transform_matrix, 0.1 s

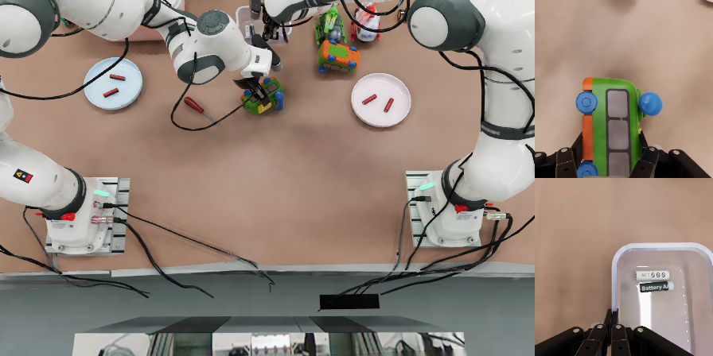R 525 -15 52, -1 31 -95, 100 4 1, 3. L 312 6 50, 3 -27 -96, -84 -53 12, 62. Camera -242 -14 1030, 28 0 -96, -2 -100 -1
right matrix: -0.038 0.999 -0.007 0.525 0.950 0.038 0.310 -0.015 0.310 0.005 -0.951 0.052; gripper: 0.003
left matrix: 0.537 -0.843 0.032 0.312 -0.808 -0.526 -0.266 0.006 0.241 0.117 -0.963 0.050; gripper: 0.062

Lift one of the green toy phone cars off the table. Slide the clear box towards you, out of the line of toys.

right matrix: -0.034 0.999 -0.011 0.520 0.950 0.036 0.310 -0.017 0.310 0.000 -0.951 0.053; gripper: 0.000
left matrix: 0.540 -0.842 0.016 0.309 -0.810 -0.524 -0.263 0.013 0.230 0.128 -0.965 0.078; gripper: 0.021
